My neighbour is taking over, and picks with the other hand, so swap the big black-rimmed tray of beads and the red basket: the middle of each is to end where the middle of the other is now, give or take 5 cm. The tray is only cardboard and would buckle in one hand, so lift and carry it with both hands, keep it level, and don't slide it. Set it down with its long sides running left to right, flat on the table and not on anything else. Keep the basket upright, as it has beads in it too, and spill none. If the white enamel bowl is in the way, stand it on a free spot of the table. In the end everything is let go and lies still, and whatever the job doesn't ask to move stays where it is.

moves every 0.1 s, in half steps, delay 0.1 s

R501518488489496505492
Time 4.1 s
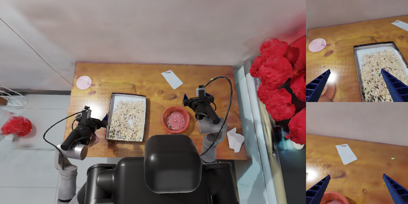C572 R565748347488556582599498516104e577746241 L429751317519557580597499478104e414725199

R502536476481492508493
R511550469475492510487e560486503
R509556465471490511490e574482503
R514562461467490509485
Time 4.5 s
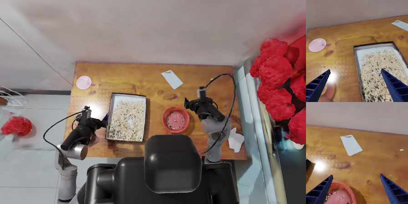C572 R565757341477567570597510522088e585745242 L429751317519557580597499478104e414725199

R511560463469490511489
R509556465471490513485e550480505
R511554467471490511490e554478505
R510538479482494504495
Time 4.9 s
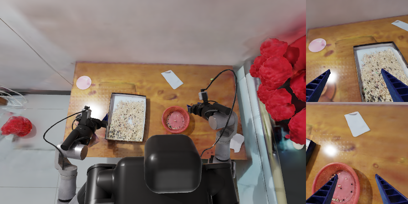C572 R566767334467577554594522526072e593742243 L429751317519557580597499478104e414725199

R506532480483494507490
R502530480483494509490
R508530483483496507494e534482505
R503522486488496505500e538480501
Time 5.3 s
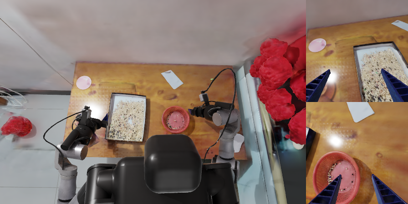C572 R567775329460582541591531527059e598739244 L429751317519557580597499478104e414725199

R503520486490496503493
R499520488492496503493
R503516490492496501500
R501512492494498501500e522486502
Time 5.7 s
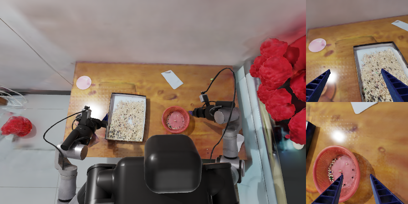C572 R568778327457583535590535527053e602737244 L429751317519557580597499478104e414725199

R501510494494498503500e526484500
R501514490494498503500
R501514492494498501500
R500508496
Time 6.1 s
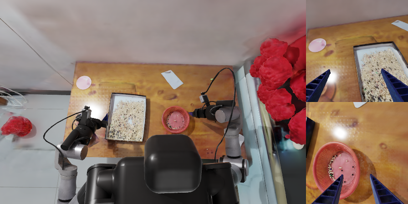C572 R568780326456584532589537526053e605735245 L429751317519557580597499478104e414725199

Re512492501
Re512492501
hold
hold
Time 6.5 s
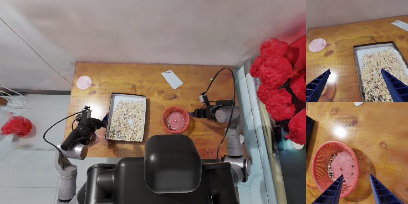C572 R568781326455584531589537527053e606734245 L429751317519557580597499478104e414725199

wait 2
R490522497
R482544494
R477560492
R477562492
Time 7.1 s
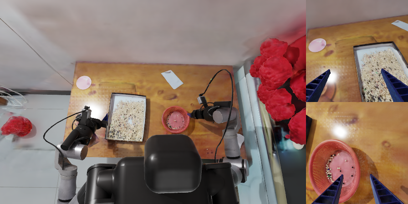C572 R566786325455584531589537527053e604736243 L429751317519557580597499478104e414725199

R485540493
R488532495
R488534499
R488526495
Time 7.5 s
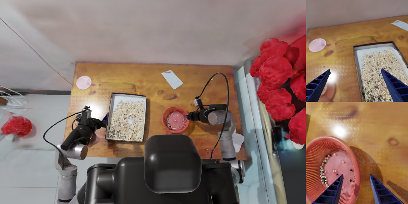C572 R562796324455584531589537527053e601738242 L429751317519557580597499478104e414725199

R496510498498500502460
R500502502500500500460
R500498502500498500461
R500496502502498500480
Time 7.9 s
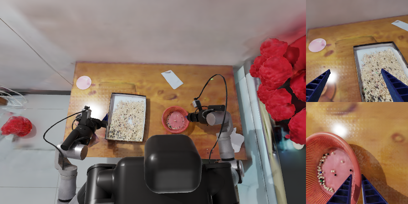C572 R562798323455584530589538526015e600739241 L429751317519557580597499478104e414725199

R500496502502500500485
R500498502500500500485
R500498502500500500485
R500482502
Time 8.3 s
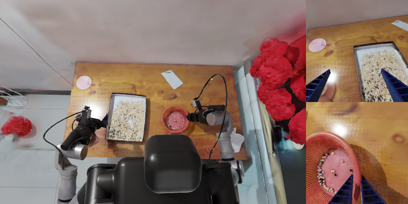C572 R561798324455584530589538527015e600738241 L429751317519557580597499478104e414725199

R500466502
R500456504
R500454502
R500472502
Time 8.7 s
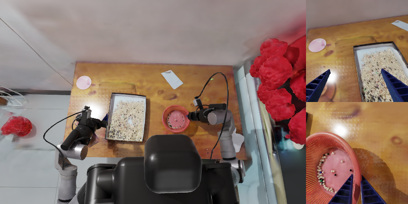C572 R562790323455584529589538526015e602738242 L429751317519557580597499478104e414725199

R498490504
hold
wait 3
R495500516500510500490
R489500533500518500490
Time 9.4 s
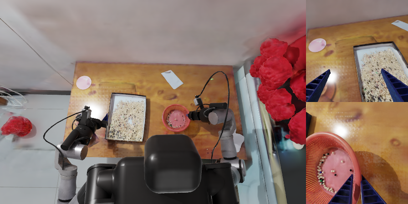C572 R562789325456584531590538523015e601738244 L429751317519557580597499478104e414725199

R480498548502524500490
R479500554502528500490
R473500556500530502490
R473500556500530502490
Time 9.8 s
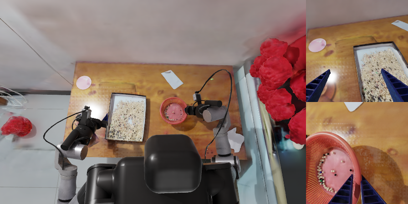C572 R558789336464584540593538504015e595740248 L429751317519557580597499478104e414725199

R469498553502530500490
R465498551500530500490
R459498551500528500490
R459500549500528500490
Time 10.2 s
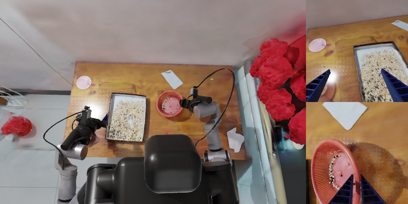C572 R553789345473584546592538486015e587741254 L429751317519557580597499478104e414725199

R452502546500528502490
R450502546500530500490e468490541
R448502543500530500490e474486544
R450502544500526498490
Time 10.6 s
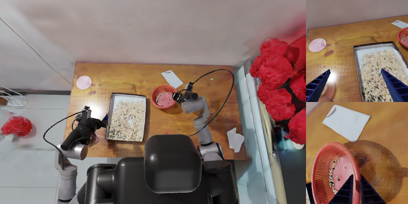C572 R543789357485584552585538463015e576740263 L429751317519557580597499478104e414725199

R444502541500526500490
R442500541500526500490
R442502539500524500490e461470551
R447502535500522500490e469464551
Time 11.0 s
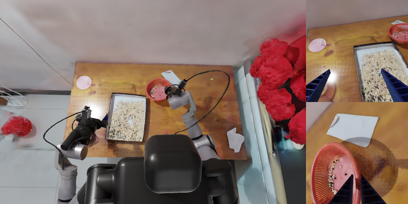C572 R533789364495584554576538448015e567737270 L429751317519557580597499478104e414725199

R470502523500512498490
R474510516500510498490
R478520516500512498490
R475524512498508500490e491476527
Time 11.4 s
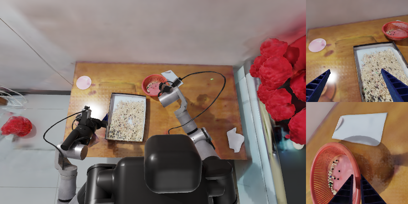C572 R525790370502584555569538439015e561732278 L429751317519557580597499478104e414725199

R483522507498508500490e503476528
R498520504
R500520498
R504522496
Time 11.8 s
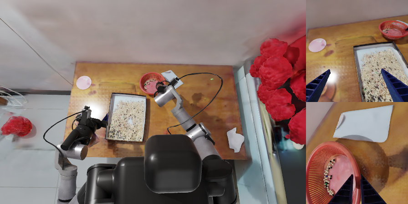C572 R523793371503584555567539437015e560729281 L429751317519557580597499478104e414725199

R502522496e517490514
R505522494e519488516
R508520497
R507518495
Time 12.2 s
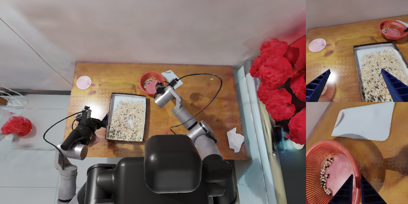C572 R522796372503583555567539437016e562727283 L429751317519557580597499478104e414725199

R507514495498500498531
R507512495498500498531e508496505
R504508496498500500524e508496505
R504500502500500500505
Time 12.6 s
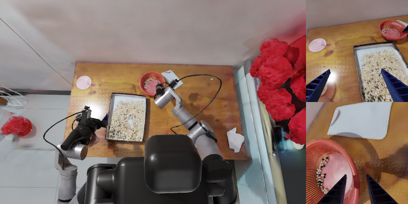C572 R523798370503584554568538437045e562727283 L429751317519557580597499478104e414725199

hold
hold
hold
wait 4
R502492498 L501506510494490495500
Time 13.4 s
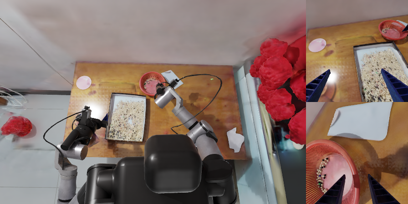C572 R523798371503584554567538437045e563727283 L429751317519557580597499478104e414726200

R505484494 L500514518491480493500
R507470491 L508516523489476491493
R509460489 L510518521487472489493
R511450489e537488509 L511518517487472489491
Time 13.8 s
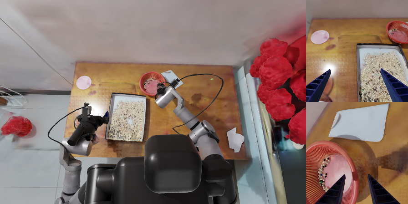C572 R525794369504584554568538437045e566727283 L428755320509562578600493494100e416731207

R511446487e541486512 L511518511487472489494
R501450488500492496500 L510518505487470489492
R484460482500486498500 L512518503487472489495
R476472482498482498500 L512520497485472489493
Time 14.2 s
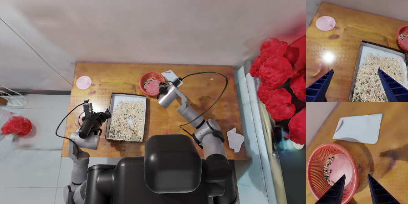C572 R525783366502585553570537439045e572725285 L430759321496571571597485521089e421738218

R474482482498482496500 L509520493485470489495
R470488481498480496500 L509520489485470489492
R466492481498480496500 L509522487485472489494
R467494483496480496500 L508522483485472489492e504504526
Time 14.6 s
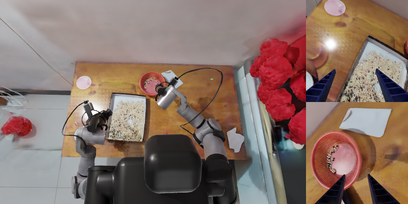C572 R520782362498586552579534448045e572724286 L431764319487579560588481544080e425741226

R465496483496478496500e497484514 L508522477485470489495e498500524
R467496483498480496500e497484514 L505520472485470491493
R471498485499480494500 L509522471485470489495
R465498485498480496500 L509522467487470489492
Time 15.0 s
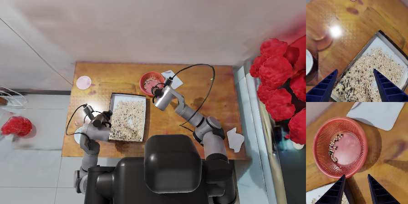C572 R514781358493587549587530460045e571722287 L432768314482586547573479565071e423740231

R465498485498480496500 L505522464485472491494
R467500483496480496500 L504522460483474490492e410434518
R465498483496480496500 L502522458485472491495
R467498483498480496500 L504522454485472491493
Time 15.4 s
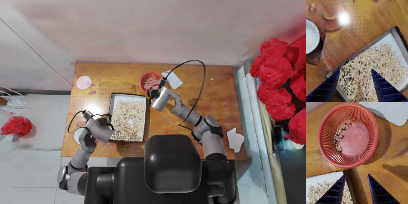C572 R507782355489588546592527470045e569721288 L434772307481592535557481580063e411732234

R467500483498480496500 L507524450483472490495e461460509
R467500483496480496500e487480515 L503522450485470491492e467464505
R465498485496480496500e486476517 L505522450485472491494
R482496496500488496500 L503514468490484495500
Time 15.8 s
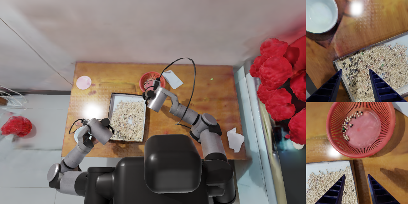C572 R500782351485590541596523485045e566719290 L435777295482597519534488593053e404724235

R484498495500490496500 L503510472492486495495e482480496
R481500490498488496500 L505512466491482493495e478474496
R481498490498488498500 L501512466490484495500
R488498495500492498500 L502510476494490495500
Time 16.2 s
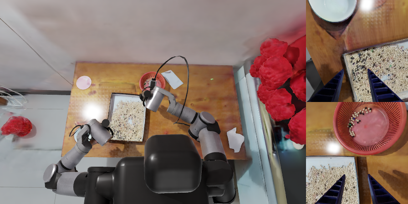C572 R497782349484590540597521491045e564717291 L436779290484598512524492597049e402722234

R490498495500494500500 L502508482496492498500e482476498
R490500495e501484510 L503506484496492498500e475466506
R492500497500496500500e501480512 L499504484496494498500
R496498502 L503504486496494498500
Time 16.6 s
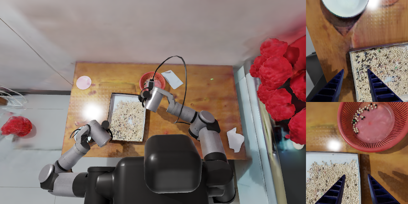C572 R495782348483591538598521495045e563715292 L436781286486599508517495598049e399717234

R496498500500496498500 L501504488496494498500e483472507
R494498497 L503504490e477462510
R494498497 L497502492498496500500
R494498497500496498500 L503504490
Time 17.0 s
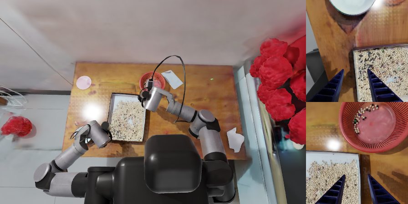C572 R494782348483591538598520496045e563714293 L436782284487599505513496599049e396713234

Re499488508 L501502494e489480505
Re501490506 Le489480507
R502498504
hold
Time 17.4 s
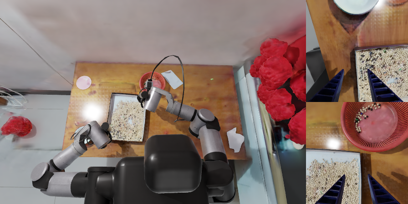C572 R494782348483591538598519497045e563713294 L436782283487599505512497599049e395711235

hold
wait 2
R500516504500500496500 L500516500498498500500
R499532510501500492500 L502532502
R499544510503498492500 L502546502
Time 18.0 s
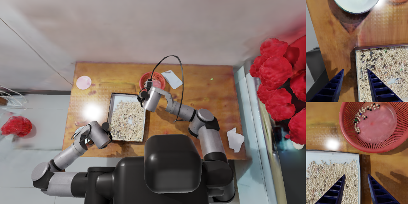C572 R494784348485591538598518497045e561713294 L436784283487599504512497599049e395712235

R499550512503498492500 L502552502e504504502
R499554506 L500556500500498500500e504506502
R502554500 L496554502
R504546500 L500544498
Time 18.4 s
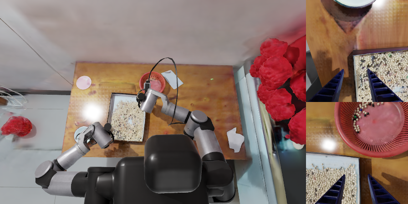C572 R493794350488591539599514499045e555715292 L437794284488599505512496599049e397714235

R502536498 L498532496
R502518500500500500460e498494504 L498518498498498500460
R502506498500500500460e503492506 L498508498498498500460
R502498504502500500469 L500502500500500500466
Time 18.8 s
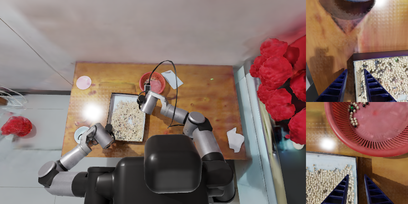C572 R494800350488592538599513498011e554716291 L437799284488599504511497599016e398717234

R498498502500500500489 L500500500500500500485
hold
hold
hold
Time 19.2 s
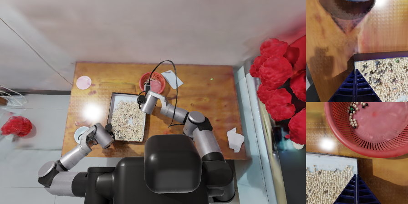C572 R493800350488592538599514498003e554715291 L437799284488599504511497599003e398717234

R500482502 L500484500
R500464502 L500466500
R500454504 L498456504
R498454502 L496456504
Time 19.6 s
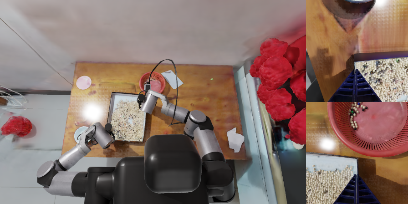C572 R493795350488592538599513499003e555714292 L437794284488599504511498599003e397715235

R498472502 L496474502
R498488502 L496490504
R500498500 L498498502
hold
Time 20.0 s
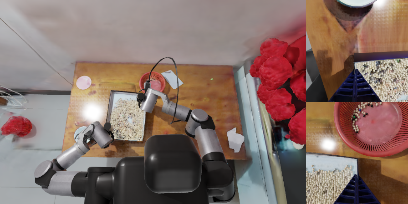C572 R493791350488592538599513499002e557713293 L437791284488599504511497599003e396713236

hold
R520498484500508500498 L502498498500506500498
R539500467498514500498 L507498495498514498498
R550504454498516498498 L511500493498518498499
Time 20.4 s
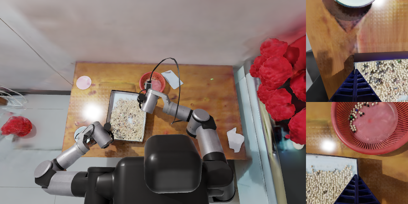C572 R496791348489592539599514494002e559713293 L437791284489599504514497599003e396713236

R551502450498516498499 L511500493498518500499
R551502448498516498499 L513500493496518500499
R551502448496516498499 L512500495496520498499e495486516
R551502448496518498499 L512500495498520498499e495486516
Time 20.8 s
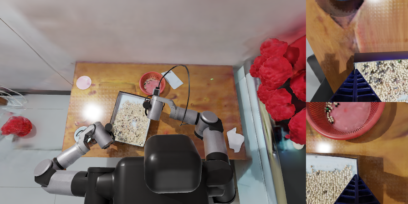C572 R508791337497592538597512479002e571717291 L441791282491600504529499596003e396712237

R551502448498518498499 L512500499498520500499
R553502447498518498499 L516502499498520500499
R553502447498518498499 L518502502498520500499
R551502446498520498499 L518502504498520500499
